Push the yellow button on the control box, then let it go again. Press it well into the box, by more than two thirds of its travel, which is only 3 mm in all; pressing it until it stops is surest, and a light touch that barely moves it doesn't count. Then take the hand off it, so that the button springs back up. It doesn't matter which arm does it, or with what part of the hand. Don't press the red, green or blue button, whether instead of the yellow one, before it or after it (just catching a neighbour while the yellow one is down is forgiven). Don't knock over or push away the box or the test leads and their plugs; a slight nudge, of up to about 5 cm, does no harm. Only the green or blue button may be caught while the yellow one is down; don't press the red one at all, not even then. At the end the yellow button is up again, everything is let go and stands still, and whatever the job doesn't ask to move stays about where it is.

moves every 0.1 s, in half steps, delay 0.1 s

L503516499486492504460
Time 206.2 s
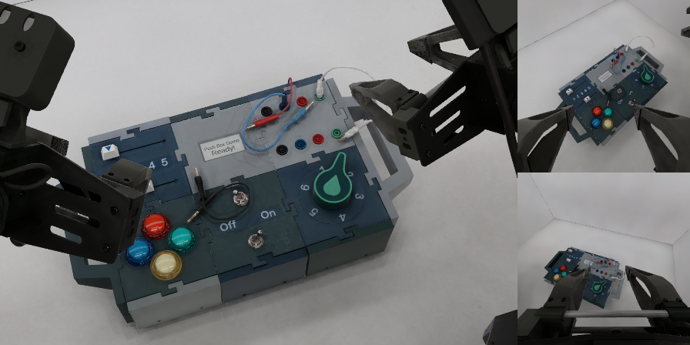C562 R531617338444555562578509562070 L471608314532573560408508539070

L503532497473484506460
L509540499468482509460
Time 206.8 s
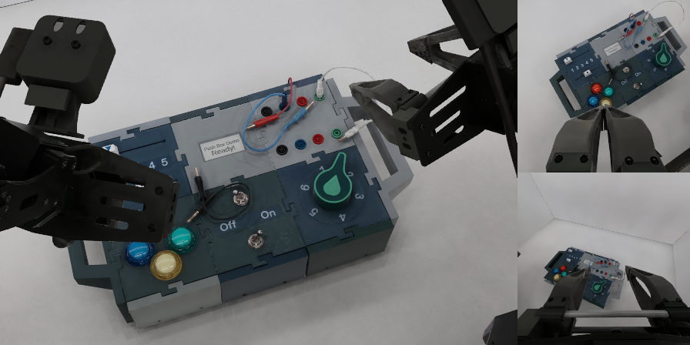C562 R531617338444555562578509562070 L472621314517590541402510519000

L510548501466480508500
L510548501466480508500
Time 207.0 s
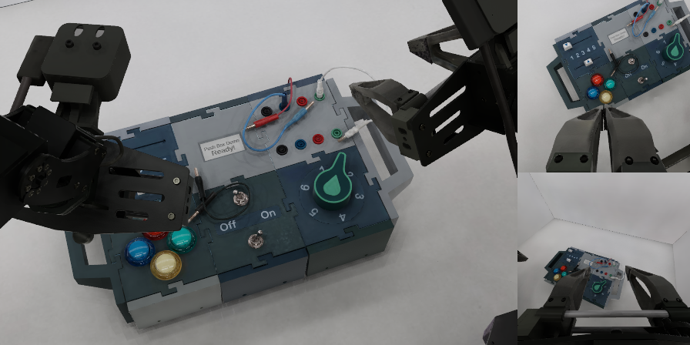C562 R531617338444555562578509562070 L473627314512594531401509512000

L511548499466480508500
L513548500466478508500
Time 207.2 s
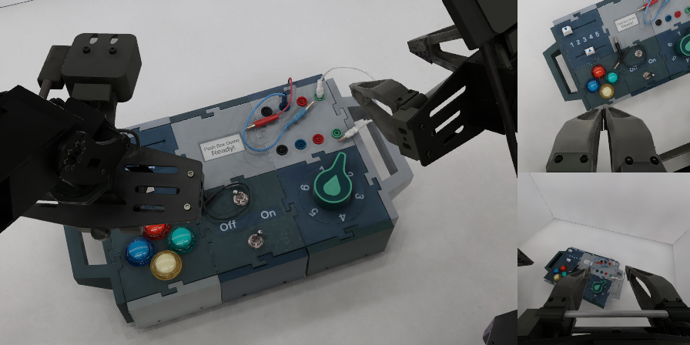C562 R531617338444555562578509562070 L473632314507597521400507504000

L510546501468478509500
L508526502479486506500
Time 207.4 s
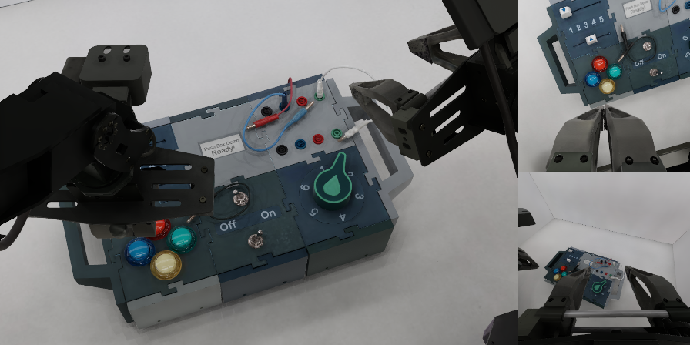C562 R531617338444555562578509562070 L474638314503599510400503497000

L505520506491494501500
L502520507
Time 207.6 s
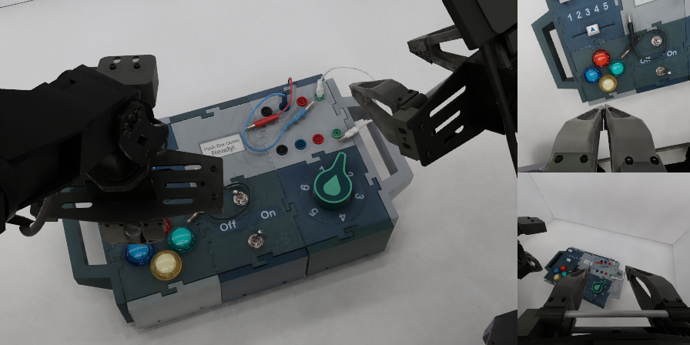C562 R531617338444555562578509562070 L474642314501600504400501493000

L502522507
L499522504
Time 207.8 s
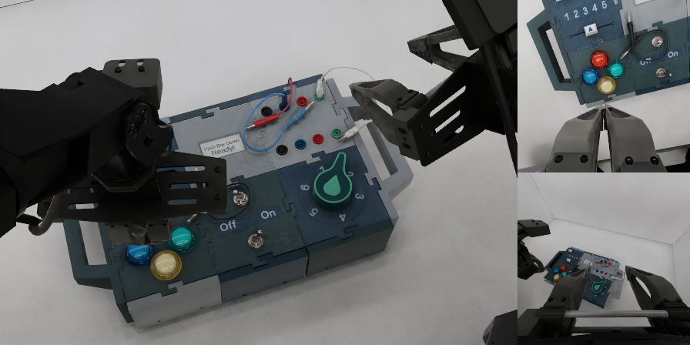C562 R531617338444555562578509562070 L475644314501600503400501493000

L497518501
L497514501
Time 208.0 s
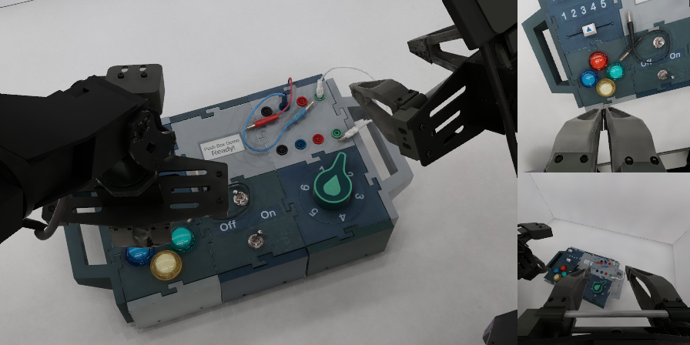C562 R531617338444555562578509562070 L475646315501600503400501493000

L497512501
L496512501
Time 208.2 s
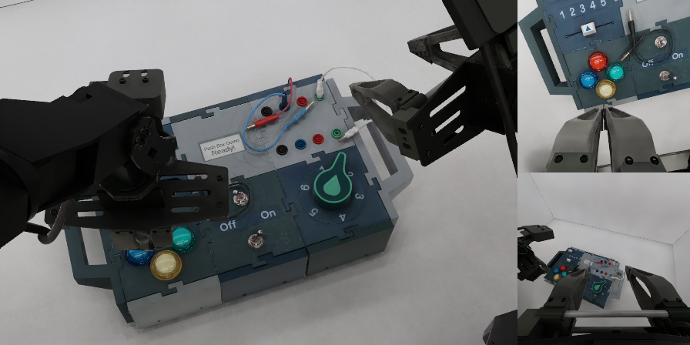C562 R531617338444555562578509562070 L475648314501600503400501493000

L496512501
L496510501
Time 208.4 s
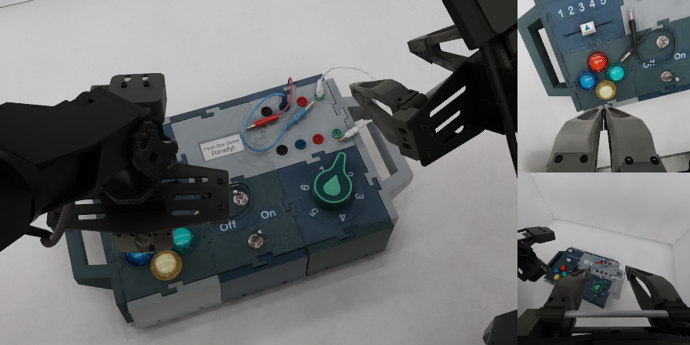C562 R531617338444555562578509562070 L475649314501600503400501493000

L497502501
L496498501
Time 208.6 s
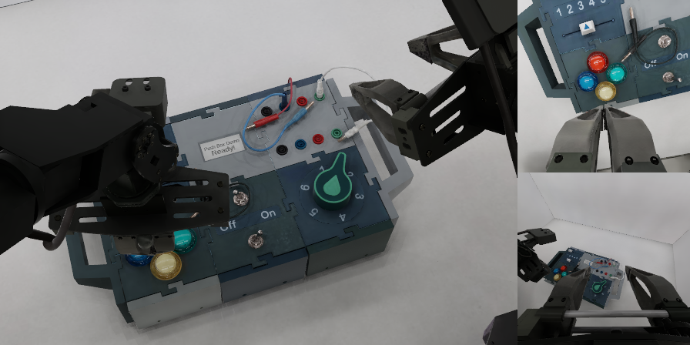C562 R531617338444555562578509562070 L475650314501600503400501493000

L496496501
L496496501
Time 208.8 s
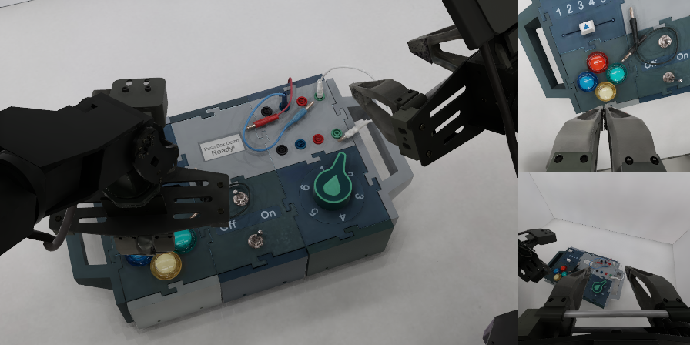C562 R531617338444555562578509562070 L475651314501600503400501493000

L497494501
L496494501
L496494501
L497494501
L497494501
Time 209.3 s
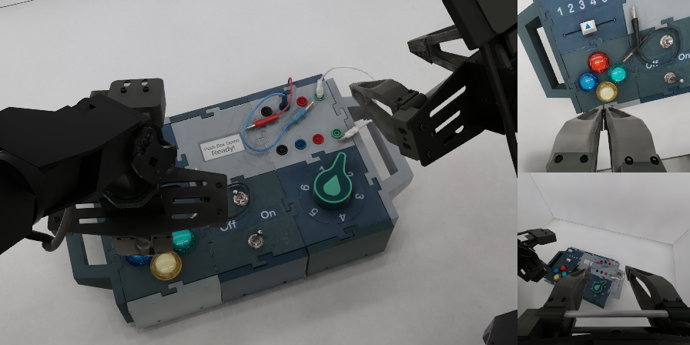C562 R531617338444555562578509562070 L475651314501600503400501492000

L499494502
L502494501
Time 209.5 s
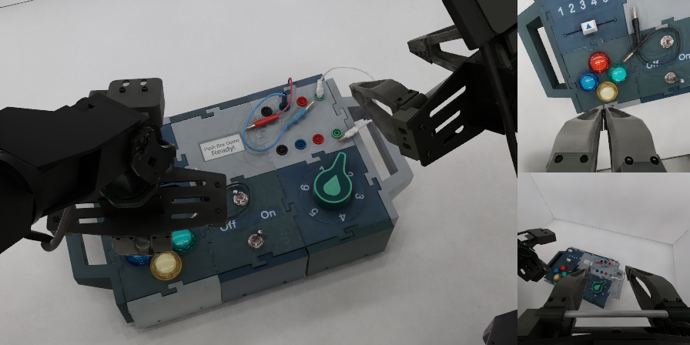C562 R531617338444555562578509562070 L475651314501600503400501492000

L501498503
L500498500
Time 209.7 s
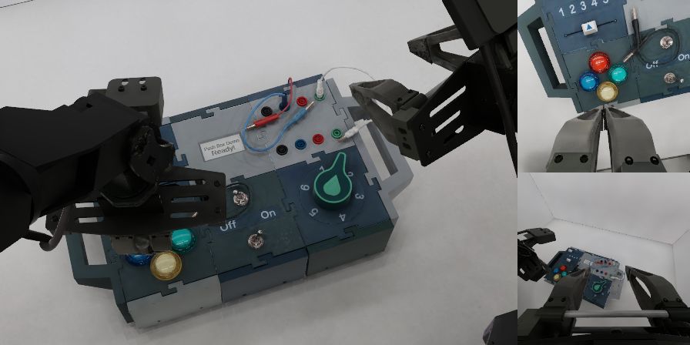C562 R531617338444555562578509562070 L475650315501600504400502492000

hold
L504520501
L504538501502502501500
L504542499
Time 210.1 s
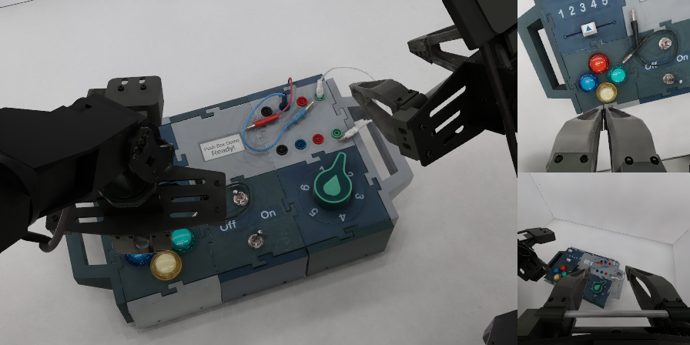C562 R531617338444555562578509562070 L475651315502600505400502492000

L503542497
L504540495
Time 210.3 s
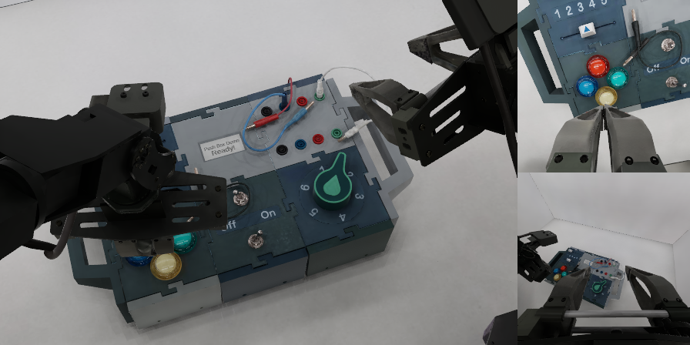C562 R531617338444555562578509562070 L475654315502600506400503492000

L502538494
L502534494
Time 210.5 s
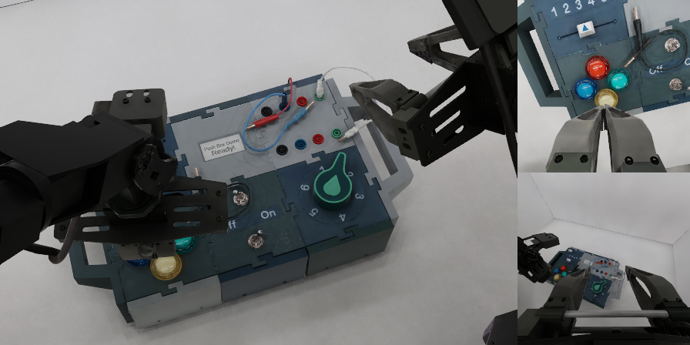C562 R531617338445555562578509562070 L475656315502600506400503493000

L502528494
L502528492
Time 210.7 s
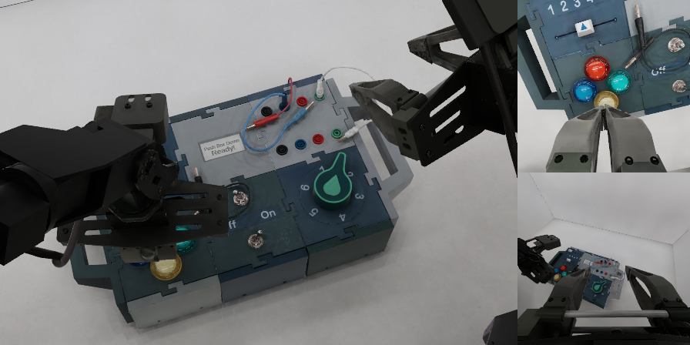C562 R531617338445555562578509562070 L475658315502600506400503493000

L504528495
L502528494
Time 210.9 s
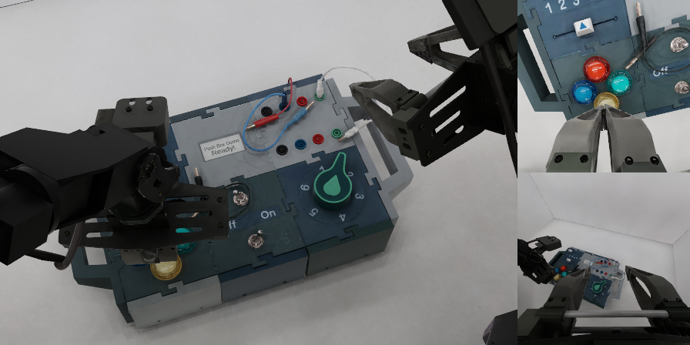C562 R531617338445555562578509562070 L475659316502600506400503493000

L502524494
L502518492
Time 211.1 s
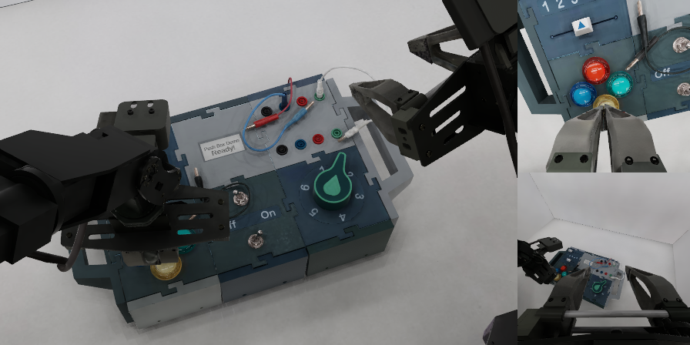C562 R531617338445555562578509562070 L475661316502600506400503493000

L502516492
L502514492
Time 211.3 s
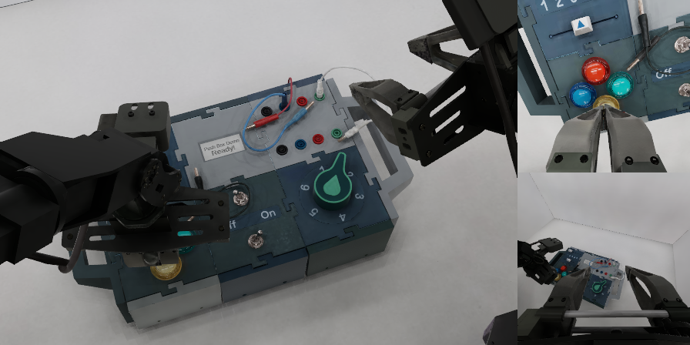C562 R531617338445555562578509562070 L475661316502600506400503493000

L502512492
L502512492
L502512492
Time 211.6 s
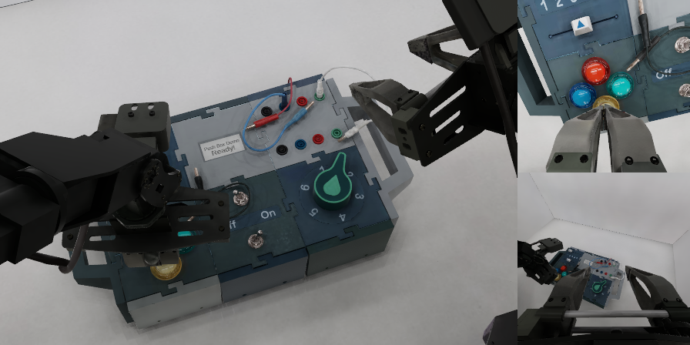C562 R531617338445555562578509562070 L475662316502600506400503492000

L502510494
L502506494
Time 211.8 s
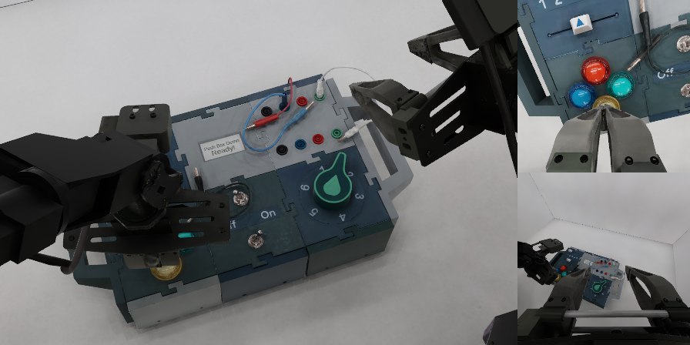C562 R531617338445555562578509562070 L475662315502600506400502493000

L502506494
L502482494498500499540
L502456494498500499540
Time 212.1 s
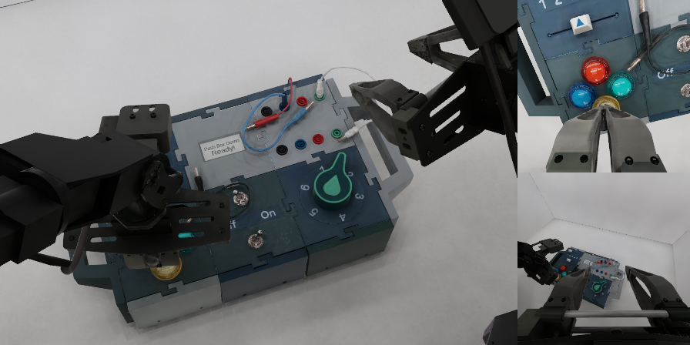C562 R531617338445555562578509562070 L475662315502600505400502493005

L503422499500500500540
L506396506503502499539
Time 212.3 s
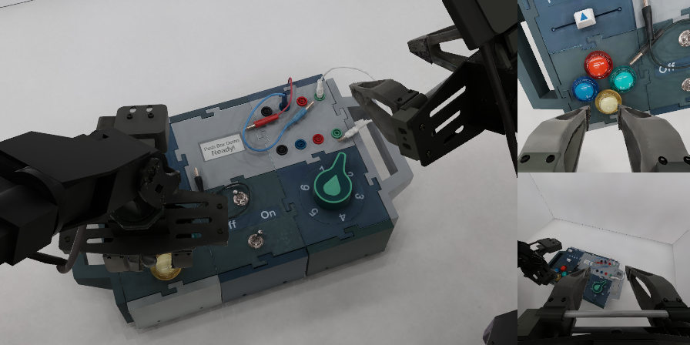C562 R531617338445555562578509562070 L474659314501600503400501492037

L508394509503502497526
L506400508503502497511
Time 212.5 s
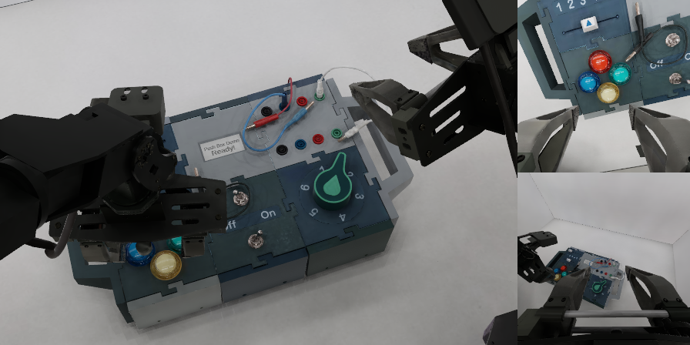C562 R531617338445555562578509562070 L474651314501600503400501492063

L506434508
L506464506
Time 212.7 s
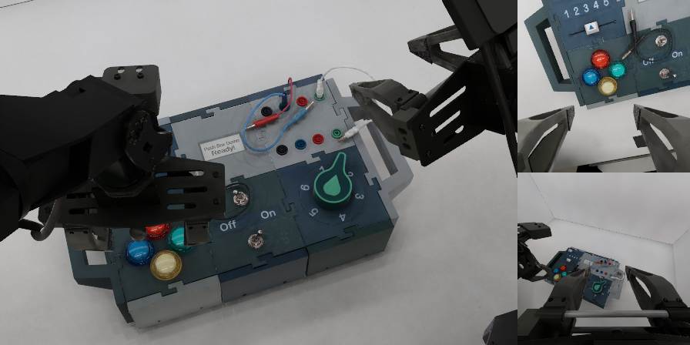C562 R531617338445555562578509562070 L475644314501600503400501492068

L506482506
L506486506
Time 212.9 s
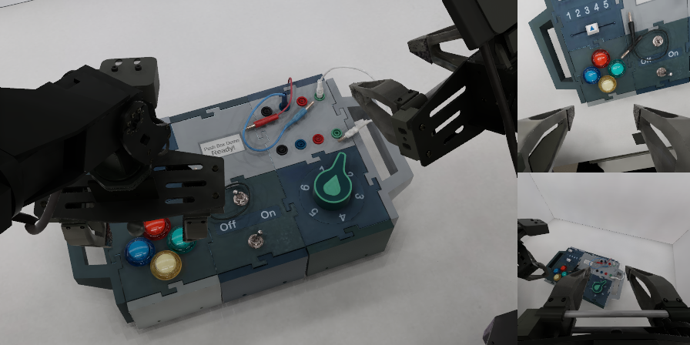C562 R531617338445555562578509562070 L474642314501600503400501492069

L506486508
L506486508
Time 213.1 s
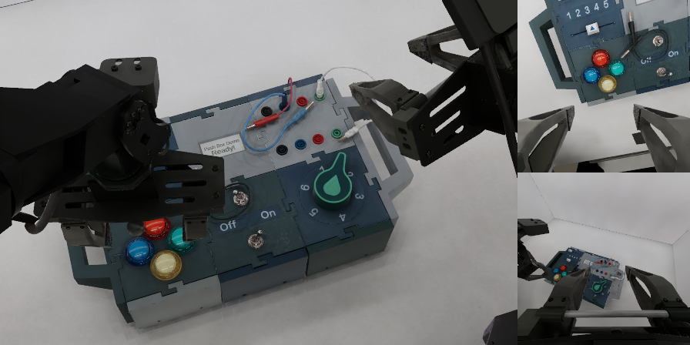C562 R531617338445555562578509562070 L475642314501600503400501492069

L505490506
L503492503
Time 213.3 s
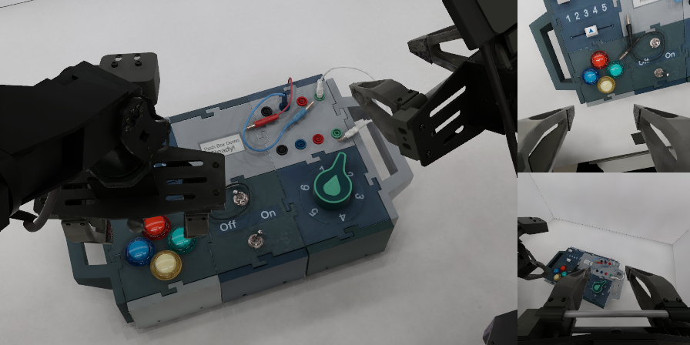C562 R531617338445555562578509562070 L475641315502600504400502493069

L501496503
hold
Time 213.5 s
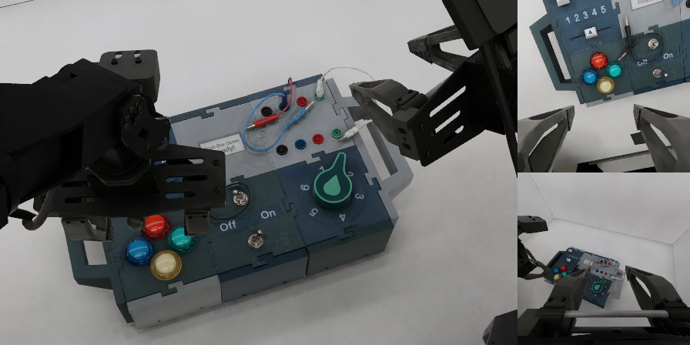C562 R531617338445555562578509562070 L475641315502600504400502493069

hold
hold
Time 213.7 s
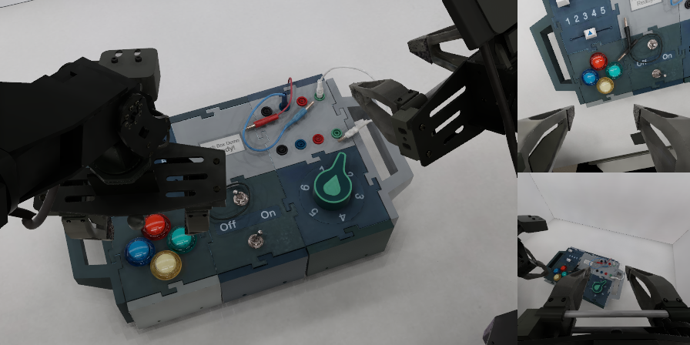C562 R531617338445555562578509562070 L475640315502600504400502493069

hold
hold
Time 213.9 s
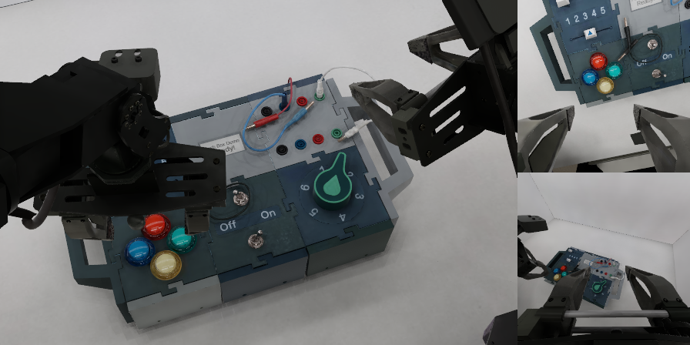C562 R531617338445555562578509562070 L475640315502600504400502493069

hold
hold
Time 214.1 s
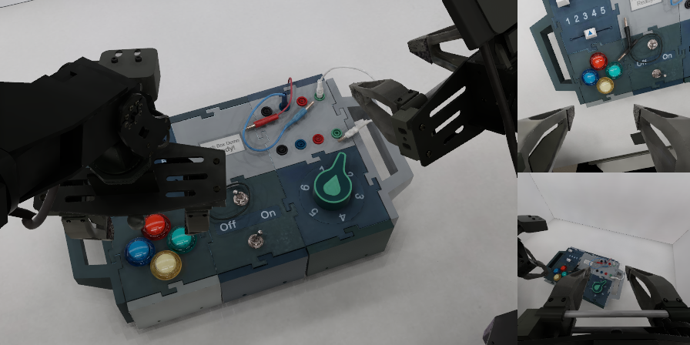C562 R531617338445555562578509562070 L475640315502600504400502493069

hold
hold
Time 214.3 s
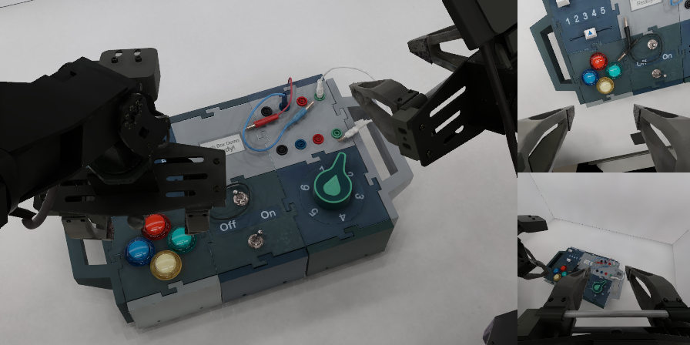C562 R531617338445555562578509562070 L475640315502600504400502493069

hold
hold
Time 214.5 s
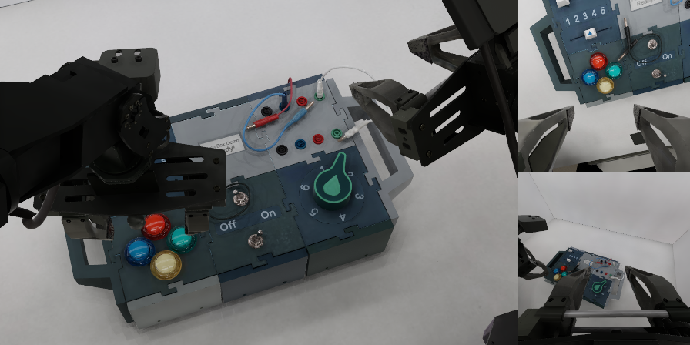C562 R531617338445555562578509562070 L475640315502600504400502493069

hold
hold
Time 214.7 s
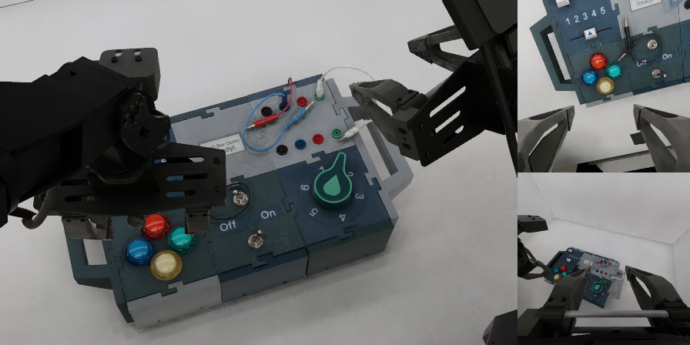C562 R531617338445555562578509562070 L475640315502600505400502493069

done
